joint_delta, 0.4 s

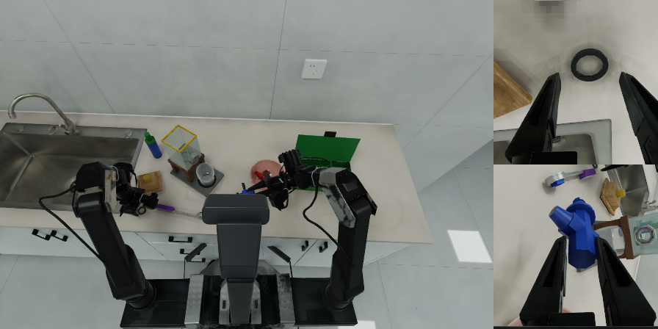R joints 25 110 -66 8 57 -116, 294 -41 157, -14 91 -40, 47 42 78, 20. L joints 15 111 -57 27 -3 117, 286 406 30, 0 0 -100, -98 20 0, 49. Camera -95 -14 981, 52 -1 -85, 0 -100 1

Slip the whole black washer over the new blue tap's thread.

R500500500500500500480 L499512516473502501501
